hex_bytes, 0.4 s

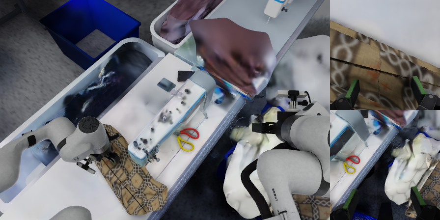R 346 752 363, -2 86 51, 100 2 0, 86. L -277 1123 381, -3 100 -1, -90 -2 44, 86. Camera 1161, 0 87 49, 100 0 0

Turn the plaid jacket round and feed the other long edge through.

8008008008008008000007F47FF889808800827001
